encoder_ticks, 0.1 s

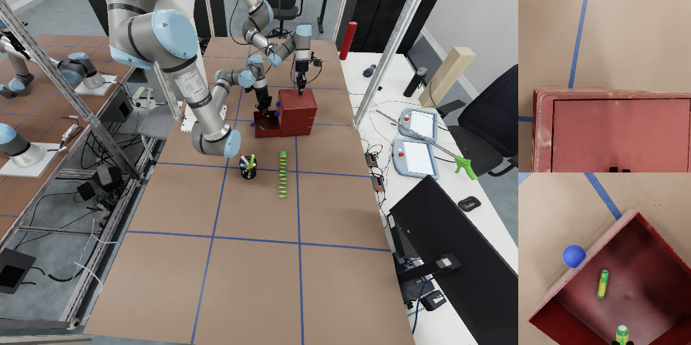R joints 22 -46 100 -108 90 -71, 403 -70 125, 21 -16 -96, 60 80 0, 9. L joints -46 -145 -75 -115 -128 -81, 597 -12 232, 6 -42 -90, 14 -89 43, 8. Camera 431 -1133 1009, -4 58 -82, 100 6 0
2304,1525,3190,820,3075,1245,9,1523,396,1192,737,591,1126,8

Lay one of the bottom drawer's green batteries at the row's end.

2310,1444,3340,763,3075,1195,0,1523,396,1192,737,591,1126,8
